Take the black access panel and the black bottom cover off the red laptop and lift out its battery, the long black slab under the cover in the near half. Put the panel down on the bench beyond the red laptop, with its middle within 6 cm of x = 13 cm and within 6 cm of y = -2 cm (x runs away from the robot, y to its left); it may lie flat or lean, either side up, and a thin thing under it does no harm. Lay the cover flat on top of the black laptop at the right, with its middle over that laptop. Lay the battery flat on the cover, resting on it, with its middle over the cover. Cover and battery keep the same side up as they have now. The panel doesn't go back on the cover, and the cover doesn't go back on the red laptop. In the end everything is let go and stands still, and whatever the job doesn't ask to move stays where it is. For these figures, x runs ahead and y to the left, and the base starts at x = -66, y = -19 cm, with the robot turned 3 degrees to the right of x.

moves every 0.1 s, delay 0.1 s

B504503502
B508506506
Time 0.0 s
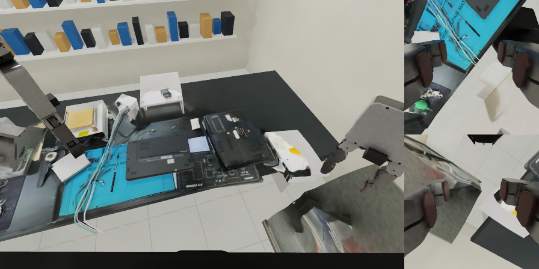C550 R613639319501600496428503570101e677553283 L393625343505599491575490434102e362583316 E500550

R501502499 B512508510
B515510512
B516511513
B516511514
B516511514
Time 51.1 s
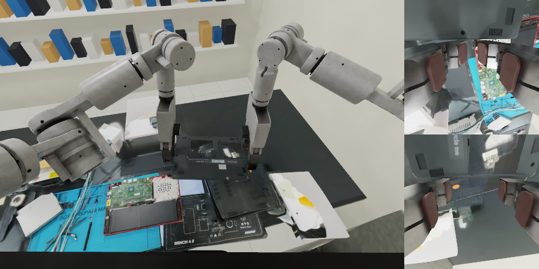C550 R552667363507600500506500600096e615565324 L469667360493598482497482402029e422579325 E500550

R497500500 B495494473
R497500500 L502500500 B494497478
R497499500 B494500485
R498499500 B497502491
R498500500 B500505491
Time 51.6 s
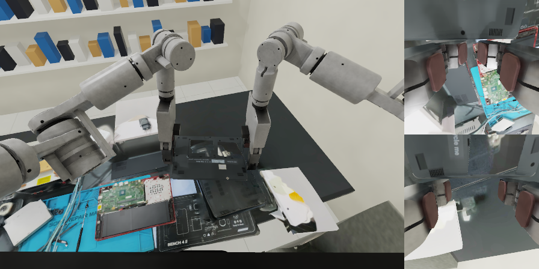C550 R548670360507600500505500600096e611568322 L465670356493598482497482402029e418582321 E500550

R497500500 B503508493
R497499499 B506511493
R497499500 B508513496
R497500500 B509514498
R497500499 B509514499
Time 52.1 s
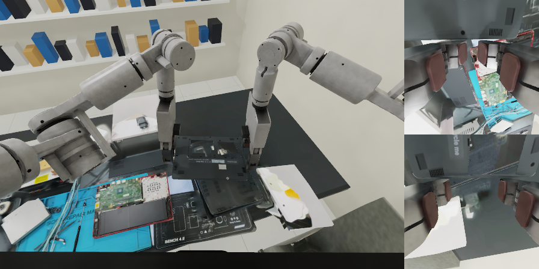C551 R550669361507600500505500600096e613567324 L468669357493598482497482402029e420581322 E500550

R497499500 L502500499 B508512501
R497499500 B506509501
R498500500
R498500500
R497500500 B494496503
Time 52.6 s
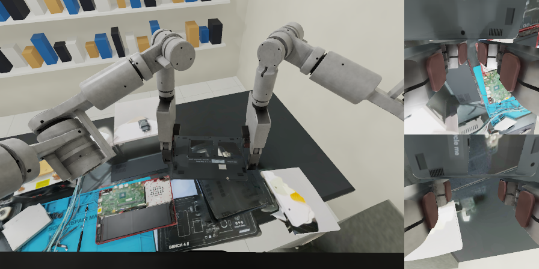C551 R545671362507600500505500600096e609569324 L462671358493598482497482402029e415583322 E500550

R497500500 B490492503
R497499500 B488490502
R497499500 B489490501
R498500500 B491492501
R498500499 B494495502
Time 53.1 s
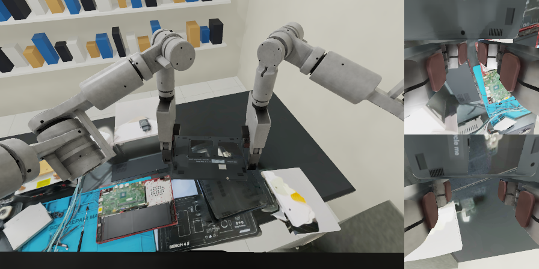C551 R546671361507600500505500600096e609569324 L463671357493598482497482402029e415583322 E500550

R497499499
R497499500
R497500500
R497500500
R497499500
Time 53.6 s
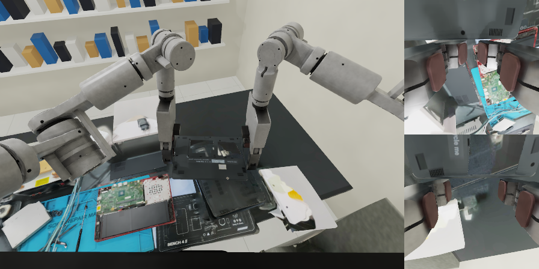C550 R547670360507600500505500600096e611568322 L465670356493598482497482402029e417582321 E500550

R498499500
R497500500
R497500500
R498499500
R497502499 L502502500
R497505500 L502505500
R498510500 L501511500
R497514500 L502515500
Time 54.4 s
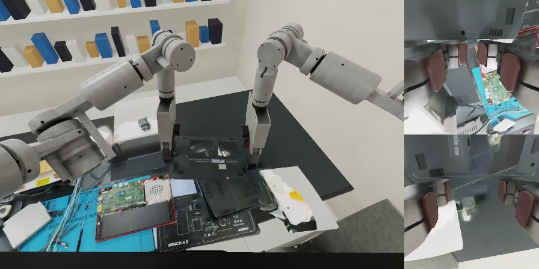C550 R548671361507600501505499600096e611569322 L465671357493598482497482402029e417583321 E500550

R497515499 L502514499
R498514499 L501513499
R498510499 L501510500
R497506500 L502507499
R497503500 L502504499
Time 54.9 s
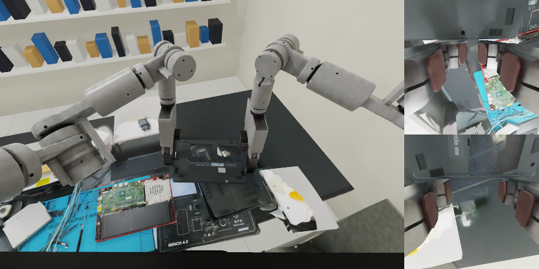C550 R548678361507600501505499600096e611572322 L465678357493598482497482402029e417586320 E500550

R497502499 L502502500
R497501500
R497500500
R497499500
R498500500
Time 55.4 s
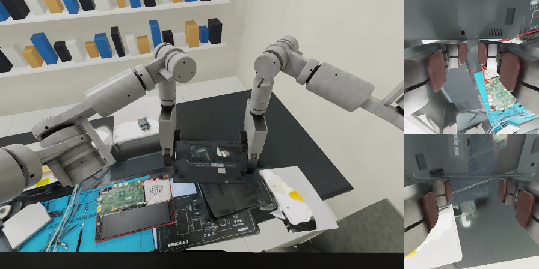C550 R548679361507600501505499600096e611572321 L465679357493598482497482402029e417586320 E500550

R498500500 B499500506
R497499500 B499500507
R497500500 B499500507
R498500499
R498499500
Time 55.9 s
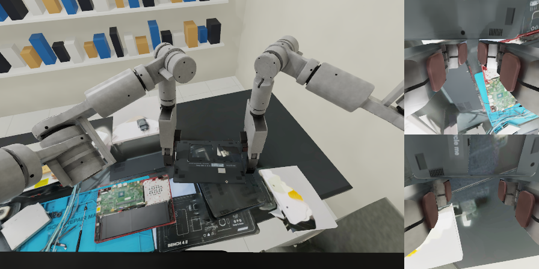C550 R547679361507600501505499600096e611573322 L465679357493598482497482402029e417586320 E500550

R497499500
R497500500 B500500506
R498500500
R498500500
R497500500
R500500499 L499500499
R502499500 L497500499 B499500507
R504499500 L495500500 B499500508
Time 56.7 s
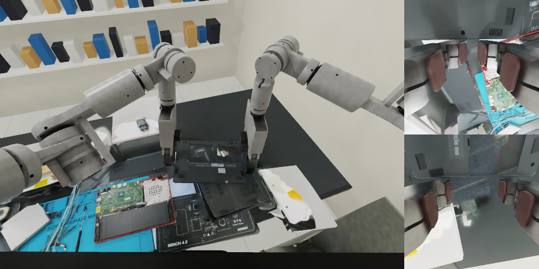C550 R548679360507600501505499600096e612573322 L465679357494598482497482402029e416587320 E500550

R505499500 L493499500 B500500508
R504494500 L493494500 B500500505
R503489500 L495489500
R502481500 L498481501
R500475501 L500475501
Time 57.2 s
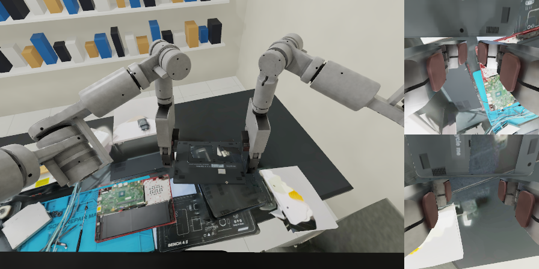C550 R548675360505600500504499600096e613571321 L464675356495598482497482402029e414587320 E500550

R499477501 L502478501
R499481501 L502482501
R499490501 L501490500
R500498501 L501497500
hold
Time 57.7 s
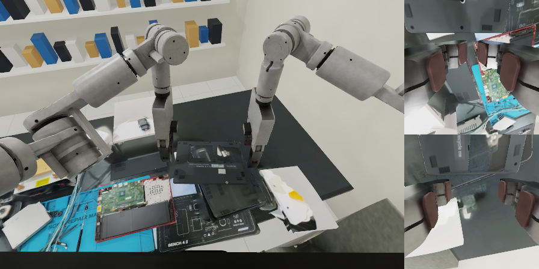C550 R548666360505600501505499600096e613566322 L464666357495598482497482402029e414582321 E500550

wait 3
B496503504
B492506507
B489510510
B487512512
B486513513
B486513513
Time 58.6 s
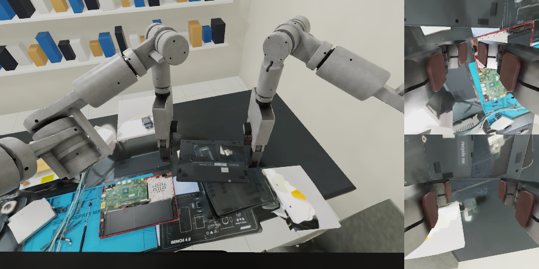C550 R552665361505600501503499600096e618565324 L468665356495598482499482402029e419580320 E500550

B486513513
B486513513
B486513513
B486513514
B486513514
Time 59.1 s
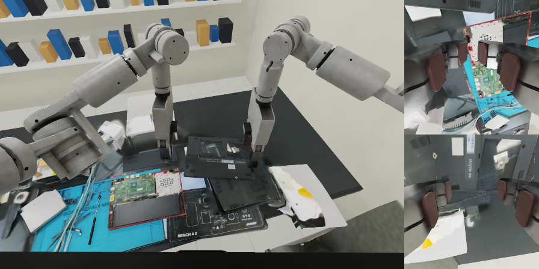C550 R547667366505600501503499600096e613567329 L463667362495598482498482402029e414583326 E500550

B486513514
B486514514
B486514513
B486514513
B485513513
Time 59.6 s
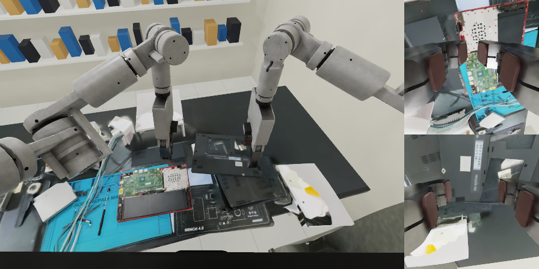C550 R549666360505600501505499600096e615567322 L465667357495598482497482402029e416582322 E500550

B485513514
B486513514
B486513514
B486513514
B486513513
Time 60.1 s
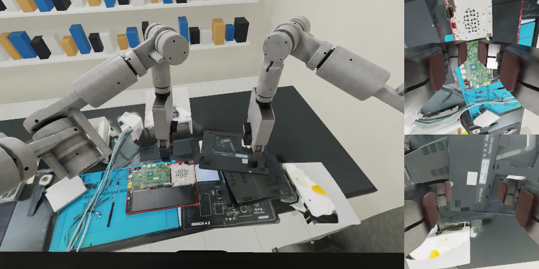C550 R553661358505600501506499600096e617561319 L469661356495598483495482402029e419576322 E500550

B486513513
B486513513
B486513514
B486513514
B486513514
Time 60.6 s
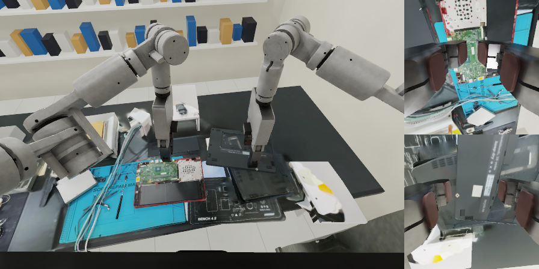C551 R548667360505600501504499600096e614567322 L464667355495598482498482402029e415583320 E500550

B486514514
B486514513
B486514513
B486513513
B486513514
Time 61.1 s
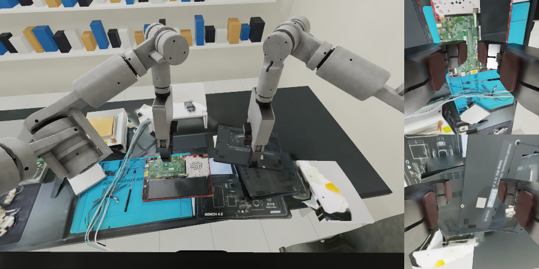C551 R549666360505600501503499600096e615566323 L465666355495598482499482402029e417581320 E500550

B486513514
B486513514
B486513514
B486513514
B486513513
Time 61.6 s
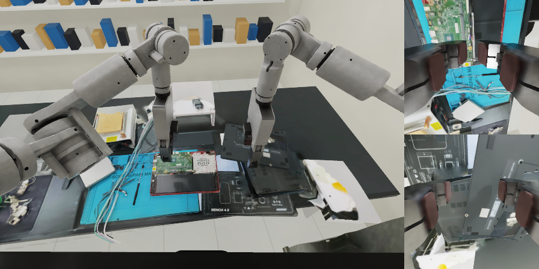C550 R552671359505600501505499600096e617571321 L468671355495598482497482402029e418587320 E500550

B486513513
B486514514
B486514514
B486514513
B486513513
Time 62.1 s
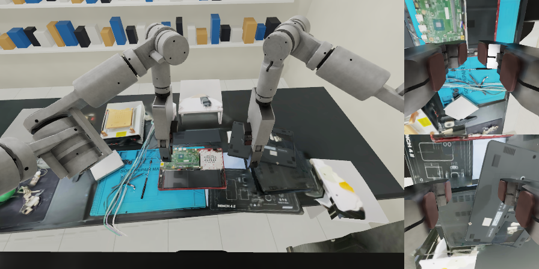C550 R546665362505600501504499600096e612565324 L462665358495598482498482402029e413581322 E500550

B489510510
B493506507
B496503504
hold
hold
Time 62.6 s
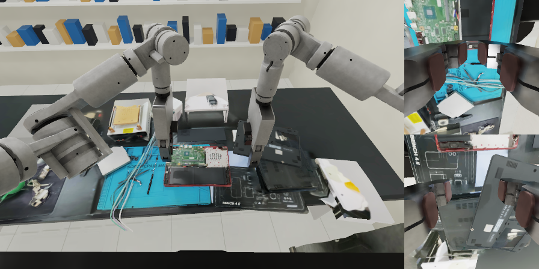C550 R550665364505600501504499600096e615566326 L466666360495598482498482402029e417581325 E500550

hold
hold
R497501498500500500487 L499503499502501501500
R493503496499500499487 L497505499504501502500
R489506493500500497484 L496508498506501503500
R486508491500499496486 L495511497509502505500
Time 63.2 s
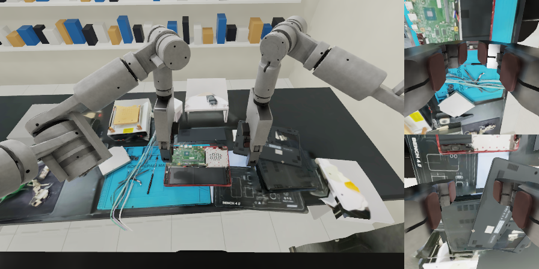C550 R548666364506600501505499600070e612566326 L466666360493599487497487401029e416585324 E500550

R484510489500499495489 L495514495512503506500
R482512489500500495489 L495516495513503507500
R480514488499499495496 L496518495513503507500
R480516487499499494500 L497518495513503507500
R482518488500499495505 L497519496511502506500e511533480
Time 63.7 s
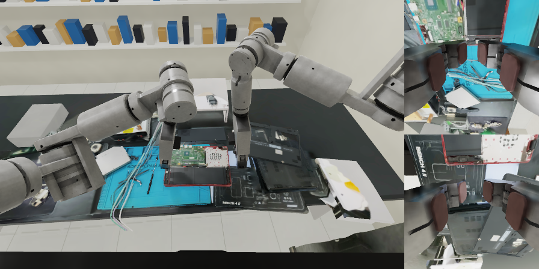C550 R539672358516599500504499600043e597568327 L463674359481598511493510401029e415598319 E500550

R484519489500499496500 L498518497510502506500e517541473
R489518492 L499518494506501504500
R492517494500500499500 L501515494503501502500
R496514497 L500511497
R499510499500500499505 L501509497
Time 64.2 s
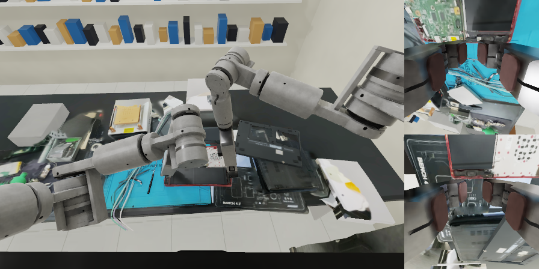C550 R533682354521598500503499600040e586572325 L461682358473593525491523403029e420612310 E500550

R500505499500500499505 L500504500e504507493
Le504506494
hold
hold
hold
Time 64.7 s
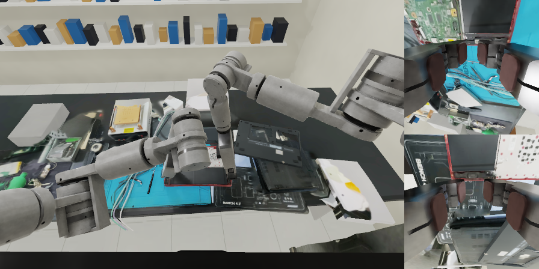C550 R533684353522598500504499600042e585573324 L461684358473593525490523403029e421615307 E500550

hold
R500500501500500500505
hold
hold
hold
